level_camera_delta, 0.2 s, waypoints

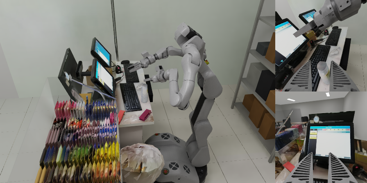R -66 1047 1875, -89 34 -30, -29 6 95, 49. L 92 1107 1790, -52 56 64, 84 22 49, 62. Camera 1351, 0 56 83, 100 0 0

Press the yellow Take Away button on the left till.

R448497462493481501501 L500500500500500500502
